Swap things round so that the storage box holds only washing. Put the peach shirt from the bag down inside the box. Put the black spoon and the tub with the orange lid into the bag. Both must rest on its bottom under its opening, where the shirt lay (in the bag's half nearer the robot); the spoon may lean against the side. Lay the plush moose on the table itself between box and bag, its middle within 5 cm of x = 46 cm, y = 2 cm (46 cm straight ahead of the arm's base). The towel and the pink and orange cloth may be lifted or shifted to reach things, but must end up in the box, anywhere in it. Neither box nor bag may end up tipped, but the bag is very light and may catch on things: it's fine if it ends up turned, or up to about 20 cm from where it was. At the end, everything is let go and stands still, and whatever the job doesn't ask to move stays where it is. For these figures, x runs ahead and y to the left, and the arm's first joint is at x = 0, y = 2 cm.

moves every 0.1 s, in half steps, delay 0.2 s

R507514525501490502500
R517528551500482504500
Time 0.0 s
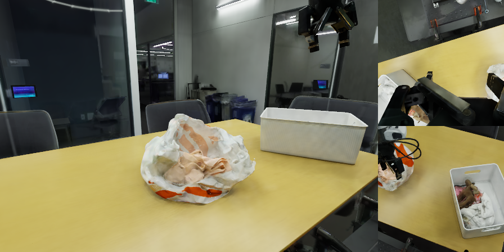C515 R589491386518598491405515473085e635421288

R526540574500474504500
R527536562499478503500
R529538566498476501500
R529538571499474503500
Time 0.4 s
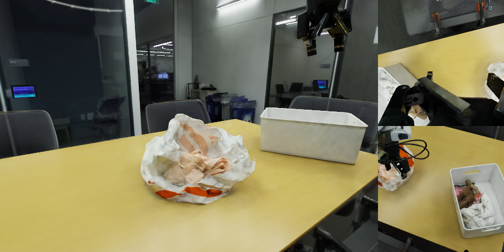C515 R590494392516598493407512466085e634420291

R532540582501470502500
R526530565501476502500
R527532567501476502500
R528532573501472502500
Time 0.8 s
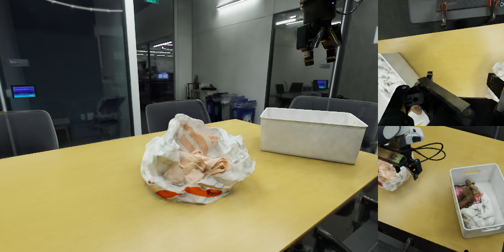C515 R593501401514599494411510455085e633419297

R531534585502468504500
R526526570501476502500
R528528573499476503500
R528528579501472502500
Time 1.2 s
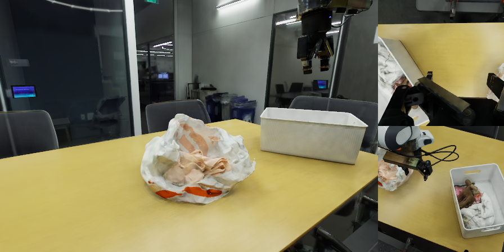C515 R597507412512599496418508444085e631418304

R532532591501468502500
R528524573500476500500
R528528578500476500500
R527530582500474500500
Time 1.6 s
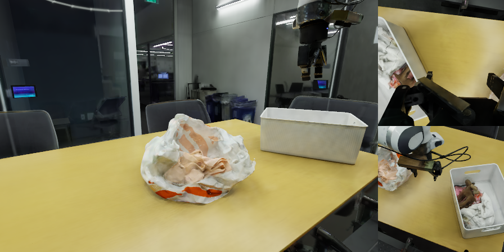C515 R600511420510599497424506435085e630417310

R532534591501470502500
R528526573501476502500
R527528576499476503500
R525530581499474503500
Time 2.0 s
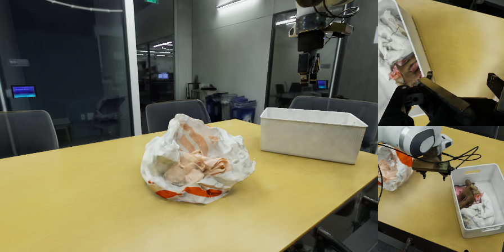C515 R603517429509600498432505427085e627418318

R525534590500470504500
R519526573498478505500
R519530577499476507500
R518532582499474507500
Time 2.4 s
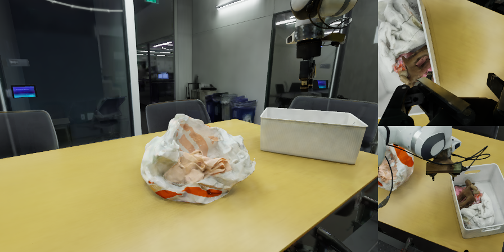C515 R607522439509600499442505419085e625419327

R523536591499470507500
R519528573501478506500
R521532578501476506500
R521534583499474507500
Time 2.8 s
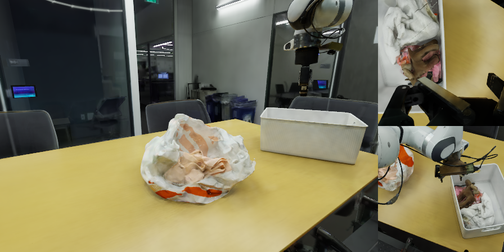C515 R610527448507600499452503412085e622421336

R521534587499472507500
R518528576500478504500
R516526572500480504500
R513522565500482504500
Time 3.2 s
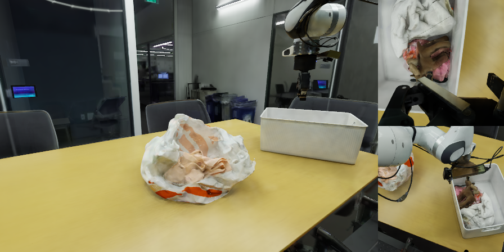C515 R613532457504600499463501407085e620425344

R512518558501484506500
R511516552501486506500
R510512544501486506500
R507510539502488504500
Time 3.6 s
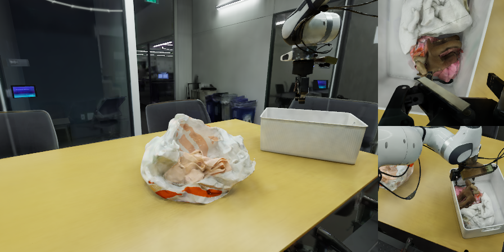C515 R615536465503600499470500404085e619429352

R504506536502490504500
R502506532502492504500
R502506532500492504500
R501506530501492506500
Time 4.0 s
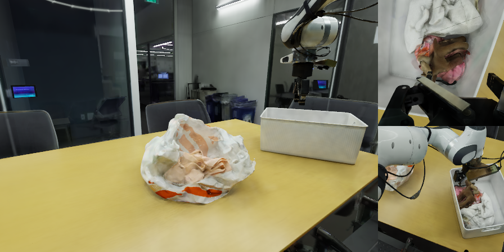C515 R617538469503600499475500403085e619431355

R501504526500494504500
R500502520500494504500
R498500514
R496498511
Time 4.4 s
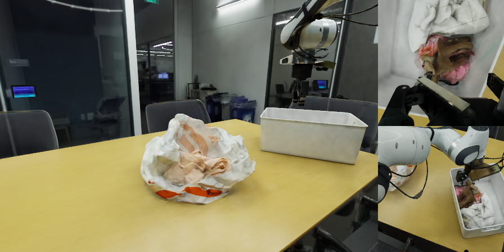C515 R617539471502600500477500403085e619432358

R495496509
R495496509
R497496508
R499498503
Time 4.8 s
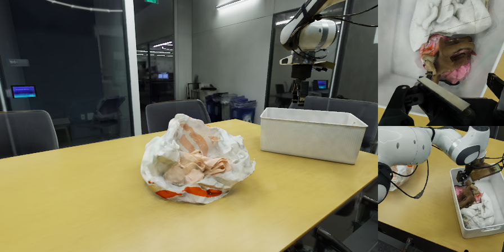C515 R617539472502600500479500402085e619433358

hold
hold
hold
hold
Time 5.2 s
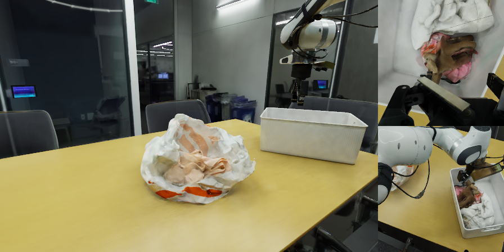C515 R617539473500600500479500402085e619433359

hold
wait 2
R500530504500498500491
R502560508500494500491
R501582513500492500493
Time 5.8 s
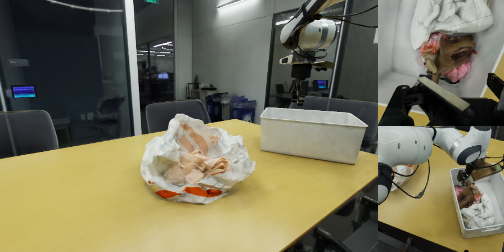C515 R617539473500600499480500402084e619434359

R501600517502490499491
R502606519504490500491
R502598519504490500493
R502596514504492500500
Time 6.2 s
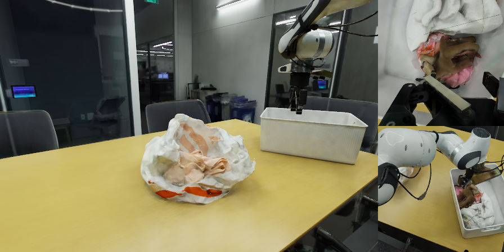C515 R617549473500600498483498401070e618437363

R502592514504494500500
R501564511504496500500
R501560511
R499554512506498499500
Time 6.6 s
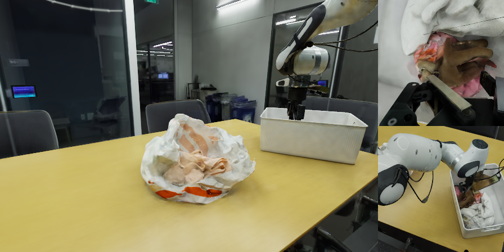C515 R617564474500600497487497401067e618443369

R499552512507500501500
R498538510
R500536509
R502530508
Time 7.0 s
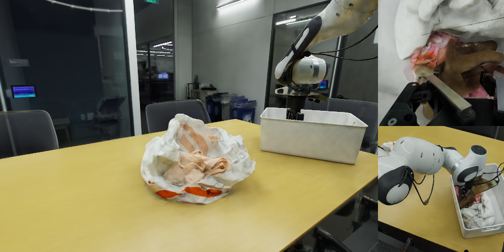C515 R617572475501600498487498401067e617446373

R500528509
R499526507
R498526505
R498526505
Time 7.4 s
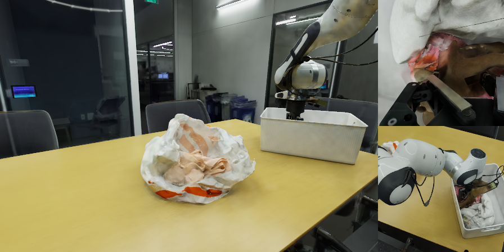C515 R617576475500600498487498401067e617448374

R498526505
R498526505
R497522504503498501460
R497516504502498499460
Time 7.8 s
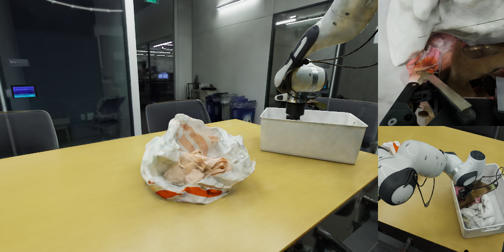C515 R618579475500600499487499401067e617449375

R497512504502498499460
R498510501502498499460
R499512498502498499460
R499512498502498499460
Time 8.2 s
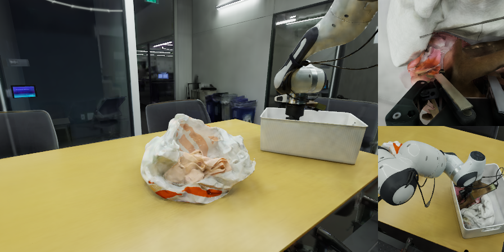C515 R617580476500600499487499401049e617450376

R499512498502498499460
R499512498502500499460
R499512498
R499512498
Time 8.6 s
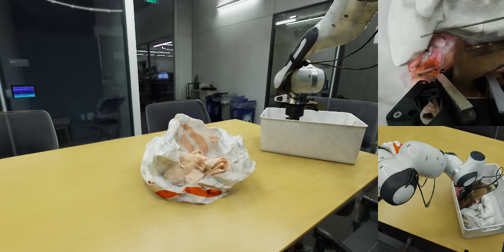C515 R617580476500600499487499401047e617449375

R499512498
R499510498
R499510498
R499510498
R499510498
R499510498
R499510498
R499510498
R499510498
R499512498
R499464498
R499418498
R499372498
R499334494
R502356490
R507352486
R509352482
